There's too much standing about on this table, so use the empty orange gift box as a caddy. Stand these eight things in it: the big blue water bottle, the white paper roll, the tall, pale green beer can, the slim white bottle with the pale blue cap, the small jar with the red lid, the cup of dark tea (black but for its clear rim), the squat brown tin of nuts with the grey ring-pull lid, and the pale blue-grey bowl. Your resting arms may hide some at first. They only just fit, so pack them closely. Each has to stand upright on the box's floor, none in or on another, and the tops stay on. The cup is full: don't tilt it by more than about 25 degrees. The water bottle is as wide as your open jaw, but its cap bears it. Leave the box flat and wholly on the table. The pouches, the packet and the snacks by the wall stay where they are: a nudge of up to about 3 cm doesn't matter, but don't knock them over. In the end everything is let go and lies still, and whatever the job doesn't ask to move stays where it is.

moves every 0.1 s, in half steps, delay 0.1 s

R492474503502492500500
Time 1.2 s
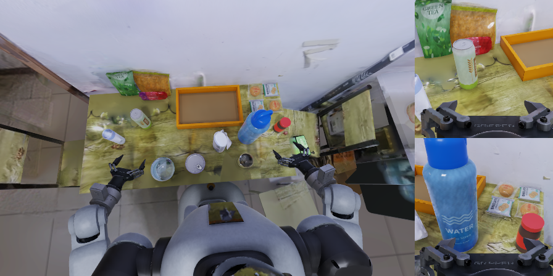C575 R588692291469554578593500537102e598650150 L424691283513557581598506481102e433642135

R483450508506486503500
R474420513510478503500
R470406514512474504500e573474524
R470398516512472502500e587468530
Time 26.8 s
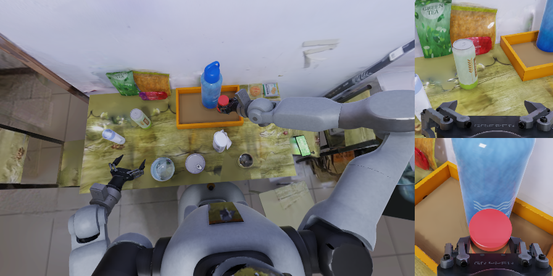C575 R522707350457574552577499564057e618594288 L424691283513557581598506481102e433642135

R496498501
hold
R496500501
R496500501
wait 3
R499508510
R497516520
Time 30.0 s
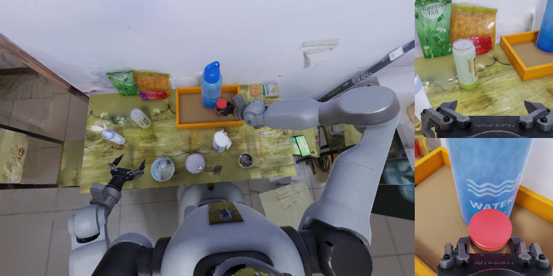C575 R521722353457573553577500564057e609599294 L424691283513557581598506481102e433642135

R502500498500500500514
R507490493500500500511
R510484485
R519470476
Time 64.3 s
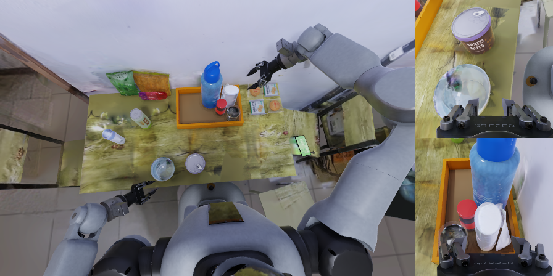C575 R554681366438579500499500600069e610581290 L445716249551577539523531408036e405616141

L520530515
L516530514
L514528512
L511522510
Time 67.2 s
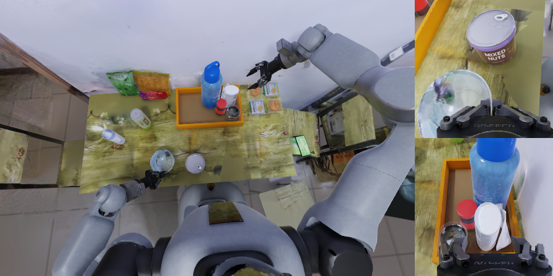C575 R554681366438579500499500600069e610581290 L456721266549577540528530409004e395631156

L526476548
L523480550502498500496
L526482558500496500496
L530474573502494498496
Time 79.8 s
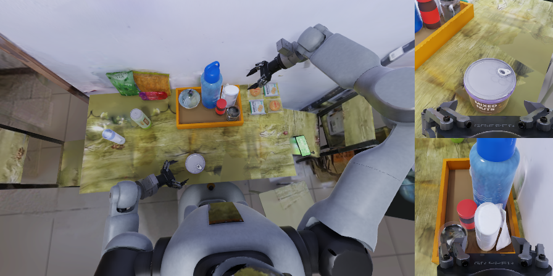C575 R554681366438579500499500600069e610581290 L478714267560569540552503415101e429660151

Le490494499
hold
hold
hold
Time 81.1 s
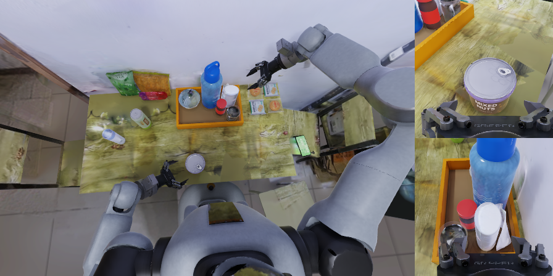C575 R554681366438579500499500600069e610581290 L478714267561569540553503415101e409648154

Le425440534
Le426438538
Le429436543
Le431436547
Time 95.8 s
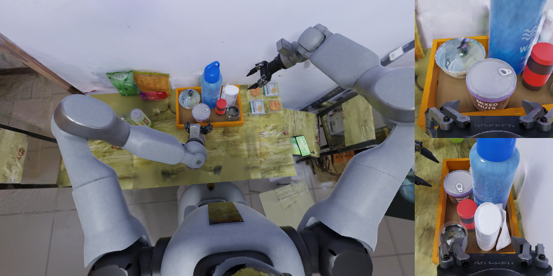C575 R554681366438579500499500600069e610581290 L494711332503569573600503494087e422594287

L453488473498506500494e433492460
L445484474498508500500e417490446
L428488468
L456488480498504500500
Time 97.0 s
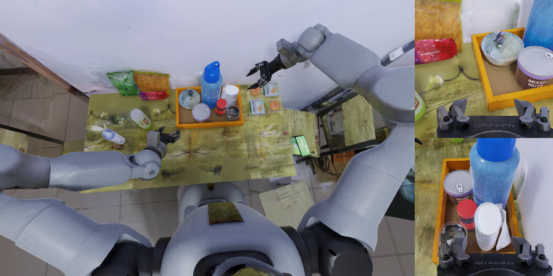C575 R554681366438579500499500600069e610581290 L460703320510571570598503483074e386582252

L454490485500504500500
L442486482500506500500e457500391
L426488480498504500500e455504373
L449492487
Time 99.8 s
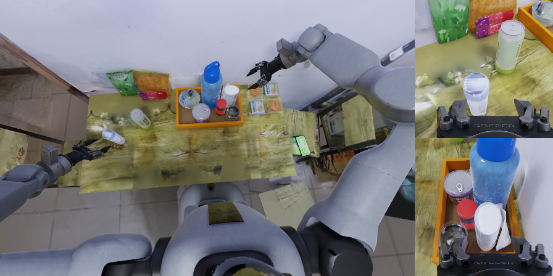C575 R554681366438579500499500600069e610581290 L384695299526575562591503459074e384557217

L479508503500502502500
L484508502
L486506502500502500500
L488506500
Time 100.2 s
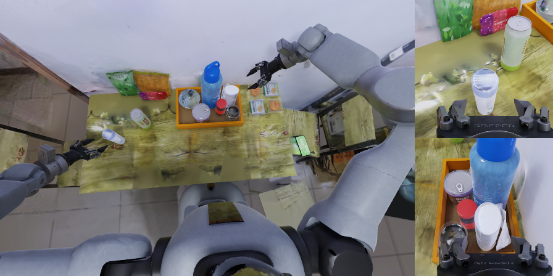C575 R554681366438579500499500600069e610581290 L380697299526575561591503458074e383560217

L486506502
L488506500500502500500
L490504501
L494500501
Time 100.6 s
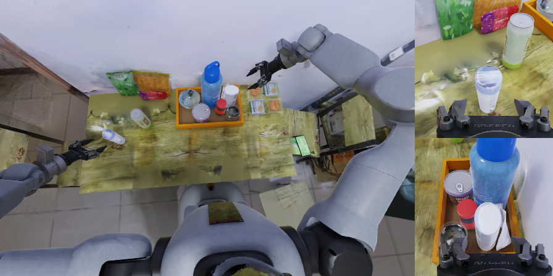C575 R554681366438579500499500600069e610581290 L378698299527575561590503457074e382562217

hold
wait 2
L506522515
L514542530500502502500
L519550539
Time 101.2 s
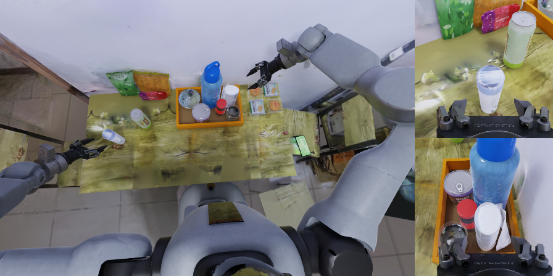C575 R554681366438579500499500600069e610581290 L379701301527575561590503456074e380565217

L515544538
L512536532
L503520519
L502514516
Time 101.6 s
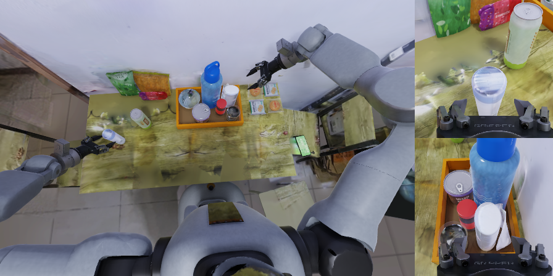C575 R554681366438579500499500600069e610581290 L382710307527575560590503456074e376575217

L502518516
L506520515
L502514512
L501510510
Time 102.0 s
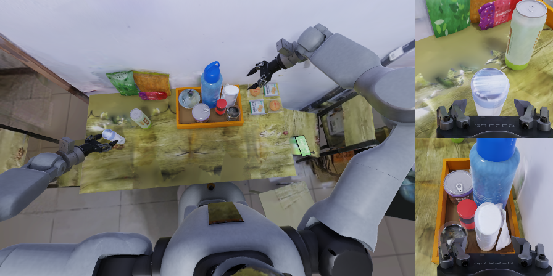C575 R554681366438579500499500600069e610581290 L384713310527575560590503456074e375580216

L501510510
L501510508
L501510508
L499510508
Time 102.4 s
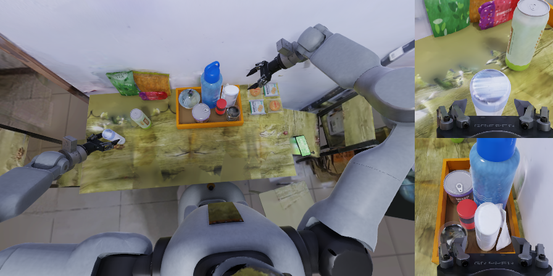C575 R554681366438579500499500600069e610581290 L384715312527575560590503456074e374583215

L499506506
L497502504500498500469
L498500502500500500469
L498502502500500500477
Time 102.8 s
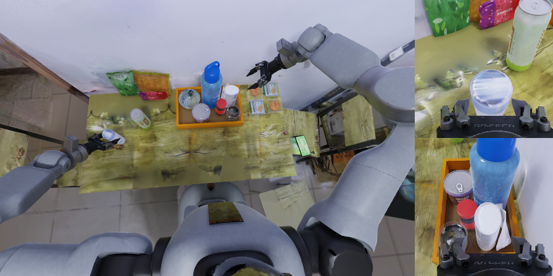C575 R554681366438579500499500600069e610581290 L384716313527575560590503456058e373585215

L498502502500500500493
L498502500500500500494
L498502498500500500494
L500500498500500500504
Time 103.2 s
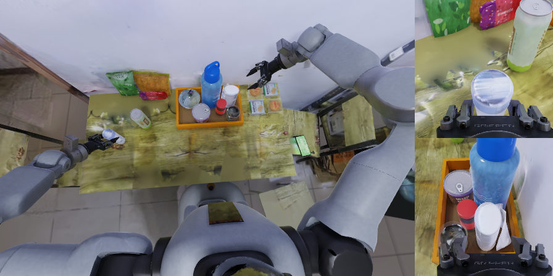C575 R554681366438579500499500600069e610581290 L384716313527575561590503456050e373586215

hold
hold
hold
L506492501
L512482502
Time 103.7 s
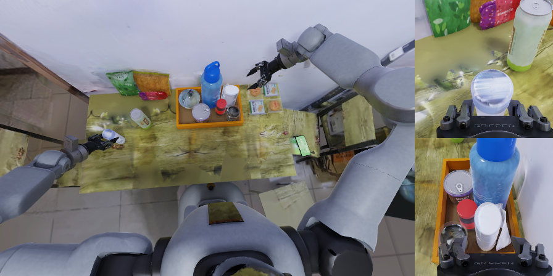C575 R554681366438579500499500600069e610581290 L384716313527575561590503456050e374585215

L541472508500506500500
L565466513502510500500
L579472513502510498500
L581478511502510498500
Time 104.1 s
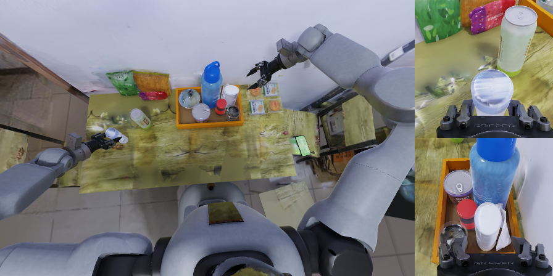C575 R554681366438579500499500600069e610581290 L392712313528576559588504453050e375580217

L583480512500510498500
L559482512502508498500
L557486510502508498500
L565488509502508500500
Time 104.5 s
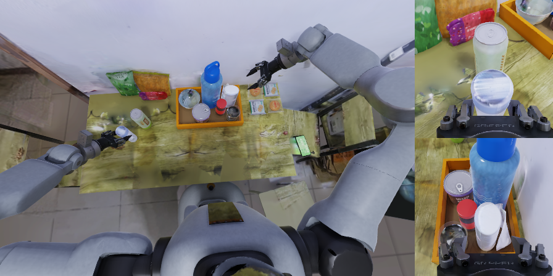C575 R554681366438579500499500600069e610581290 L405710314532576557586503448050e376578218

L583482512502510498500
L561486509502508498500
L559488508500508500500
L567488509500508500500
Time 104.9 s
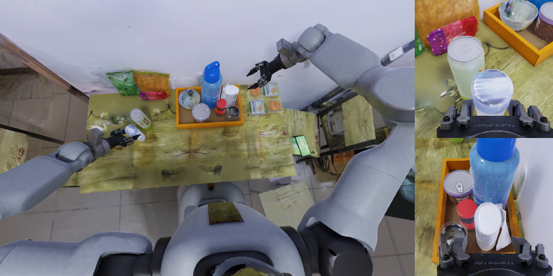C575 R554681366438579500499500600069e610581290 L417708315535576555583503444050e376578220

L583482512502510498500
L560488506502506498500
L560488506502506498500
L568488507502508498500
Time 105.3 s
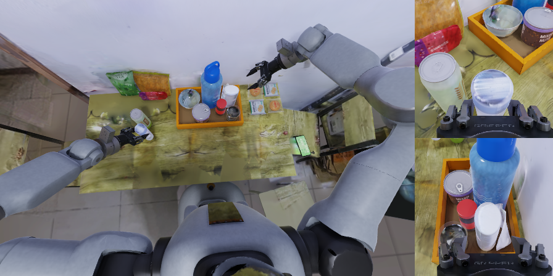C575 R554681366438579500499500600069e610581290 L429707316537576554580503441050e376578222

L583484510502510498500
L559488508502508500500
L560488506500508498500
L568490507500508498500
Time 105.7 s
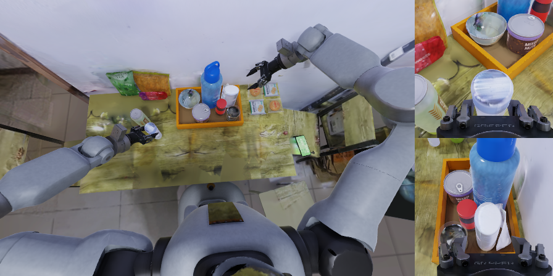C575 R554681366438579500499500600069e610581290 L441705316540576552577503436050e377579227

L581486509502510498500
L560488506502506498500
L560488506500506498500
L570488508500508498500
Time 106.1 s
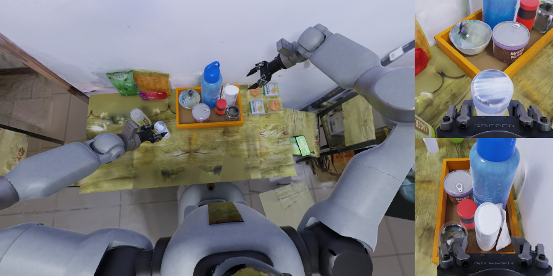C575 R554681366438579500499500600069e610581290 L453704317542576550574503433049e379578234

L581484509502510498500e518498547
L558490506502506498500e510504530
L558490506502506498500
L568488507500508500500
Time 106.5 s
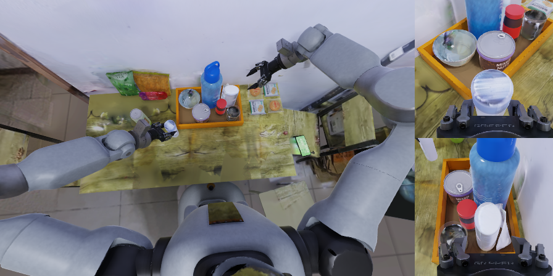C575 R554681366438579500499500600069e610581290 L464703318544576548571503430049e383577242

L583484510500510498500
L559488508502508498500
L557490508502506498500
L567490511502508500500
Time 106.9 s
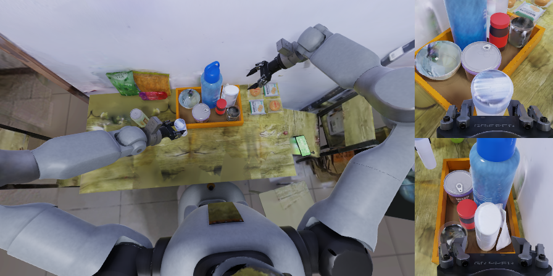C575 R554681366438579500499500600069e610581290 L476702319547576546568503426049e388576251

L583484514502510498500
L557488510500506498500e520506531
L553490513500506498500e520508529
L564490517502508498500
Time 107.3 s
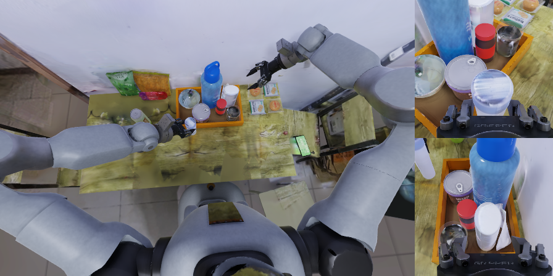C575 R554681366438579500499500600069e610581290 L489701320549576543564503423049e394576260

L578486521502510498500
L554490516502506498500
L552490521502506500500
L563492527500508500500
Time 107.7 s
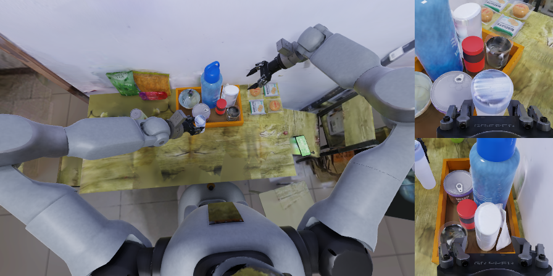C575 R554681366438579500499500600069e610581290 L500700322551576541559503420049e401576268

L578488533502512498500
L551492525502508498500
L544496532500508498500
L545498541500508498500
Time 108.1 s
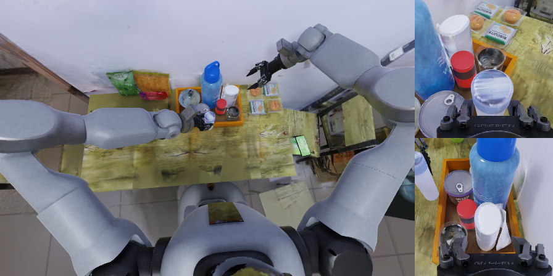C575 R554681366438579500499500600069e610581290 L511699327553576537554503416049e409577275

L546494545502508498500e531516526
L528494530e514512514
L518496527502504498500
L516498527502506498500
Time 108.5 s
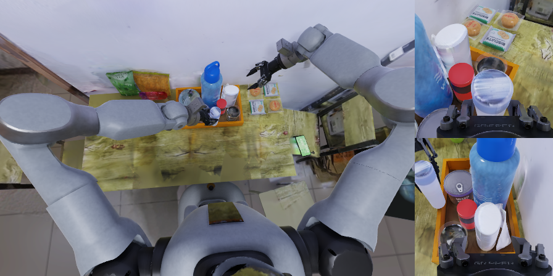C575 R554681366438579500499500600069e610581290 L518700333555576534550503413049e414579279

L516500529502506498500
L515498526
L511496520
L510494516500502498500
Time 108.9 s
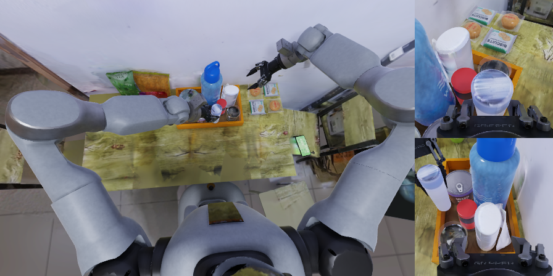C575 R554681366438579500499500600069e610581290 L519701337556576533548503412049e416580281

L510496516
L508496517502504498500
L508496515
L506498515
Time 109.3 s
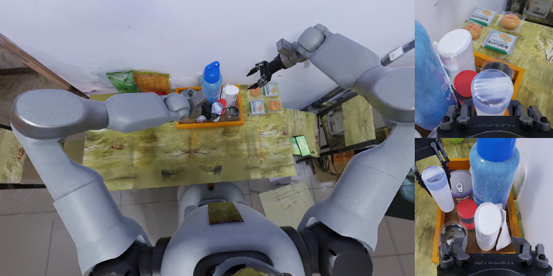C575 R554681366438579500499500600069e610581290 L520701339557576532546503411049e418581282

L507498511
L507496507
L508494503
L508494501
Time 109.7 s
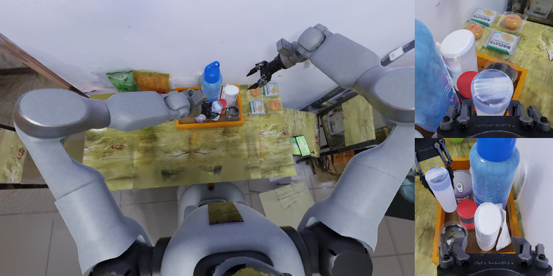C575 R554681366438579500499500600069e610581290 L520702340557576532546504411049e418581283

L508492501
L506494501
L504496501
hold
hold
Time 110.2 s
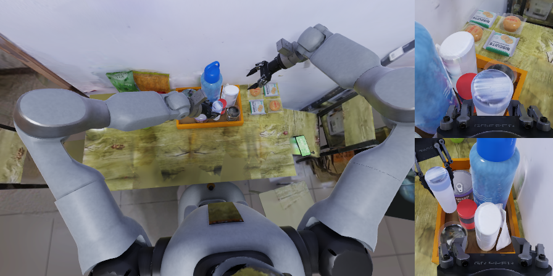C575 R554681366438579500499500600069e610581290 L520701341557575532546503411049e418582283

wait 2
L499508504
L499516508
L497534508
L495544503
L494546499
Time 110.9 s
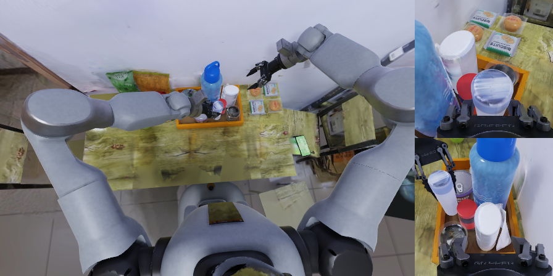C575 R554681366438579500499500600069e610581290 L521705342558575532545503411049e420584284

L494528501
L494520503
L495520503
L496526499
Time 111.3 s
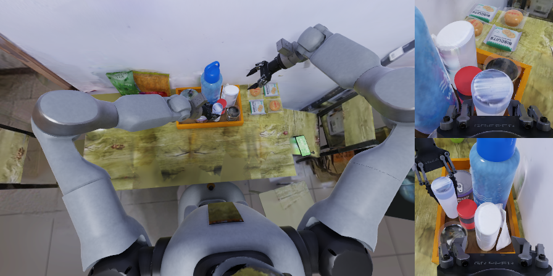C575 R554681366438579500499500600069e610581290 L521710342558575532545503411049e421587285

L496522499
L494518501
L494516503
L496516501
